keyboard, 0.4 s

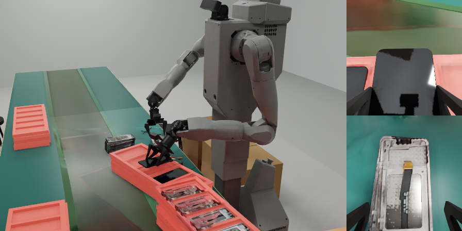R -101 877 2073, 13 81 -57, -98 1 -20, 89. L -98 807 1574, -60 59 -53, -64 4 77, 77. Camera 943, 0 34 94, 100 0 0

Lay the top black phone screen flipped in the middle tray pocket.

R> d2 f7 s3 L> f13 w6 x12
